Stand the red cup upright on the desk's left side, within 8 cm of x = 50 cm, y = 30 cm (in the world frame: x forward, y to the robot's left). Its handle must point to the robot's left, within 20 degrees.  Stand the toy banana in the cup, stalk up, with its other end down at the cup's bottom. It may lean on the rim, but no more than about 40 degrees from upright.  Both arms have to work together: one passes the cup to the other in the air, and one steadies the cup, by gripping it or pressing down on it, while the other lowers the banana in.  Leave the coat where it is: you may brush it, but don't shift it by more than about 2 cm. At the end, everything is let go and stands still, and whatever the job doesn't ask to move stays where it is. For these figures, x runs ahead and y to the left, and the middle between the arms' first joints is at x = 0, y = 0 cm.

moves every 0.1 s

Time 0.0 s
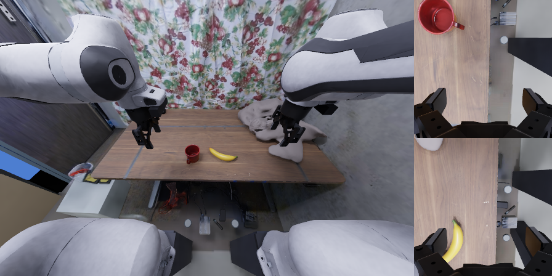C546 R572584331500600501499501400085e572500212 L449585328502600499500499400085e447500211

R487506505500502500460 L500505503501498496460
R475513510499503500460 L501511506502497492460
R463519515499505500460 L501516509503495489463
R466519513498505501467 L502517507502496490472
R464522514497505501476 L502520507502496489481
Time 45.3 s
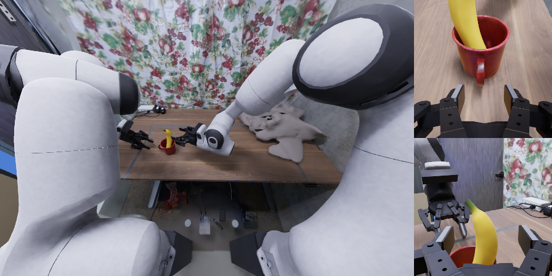C546 R456615374410507543543502590070e561515303 L411640371579561501502500400045e433526313

R511482491 L495457504500499495500
R508491494 L500468504500499495500
R505496496 L502475503500499495500
R504498498 L502478503500500495500
R503498499 L502478503500500495500
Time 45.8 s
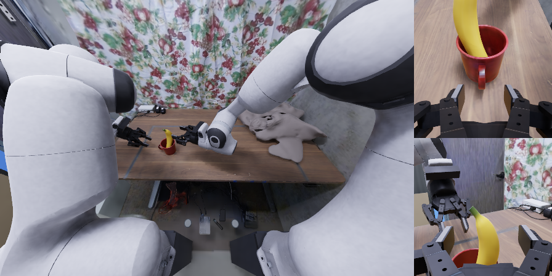C546 R458613372410507542542502591070e562511299 L410636372580561502502499400045e433524311

R503497499 L501479503501499495500
R502497499 L499483502501499497500
R501497499 L499489501
L500496500
hold
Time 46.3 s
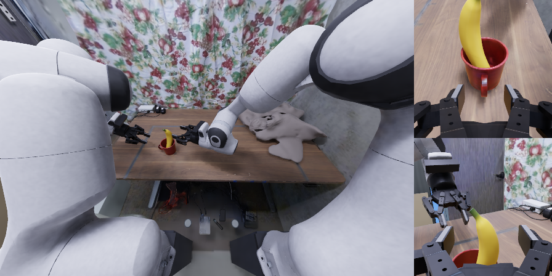C546 R458611371410508542542502591070e562510298 L410629373582558503503500400045e431522309

L503504500
R500502501 L503504500
R500502501 L502504499
R499502501 L500504499
R499502501 L499503499
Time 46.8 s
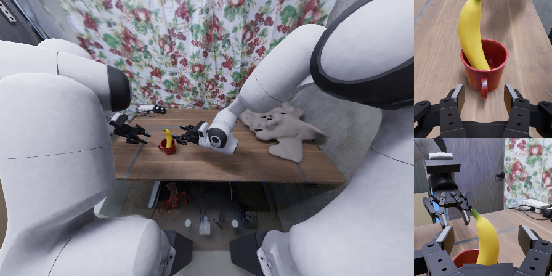C546 R459611371410508542542502591070e562510298 L411630373582557502503500400045e432522309

R499502501 L499503499
R499501501 L499503499
L499503500
L499503500
L499502501
L499502501
L499502501
L499502501
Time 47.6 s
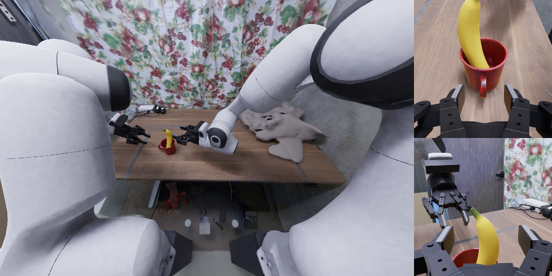C546 R459612371410508542543502590070e562510298 L410630372582557502503500400045e431523309

hold
hold
hold
hold
hold
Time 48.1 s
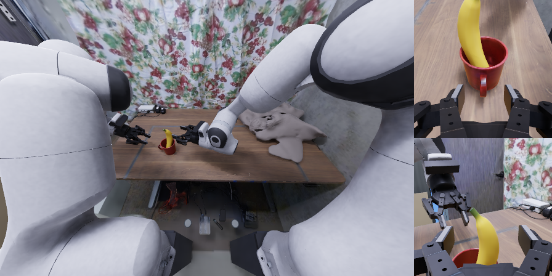C546 R459611371410508543543502590070e562510298 L410630372582558502503500400045e431523310

hold
hold
hold
hold
hold
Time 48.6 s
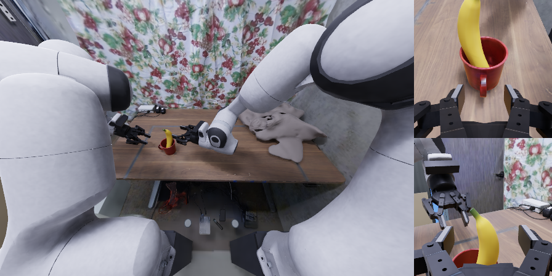C546 R458611371410508542543502590070e562510298 L410630372582557502503500400045e431523310

done
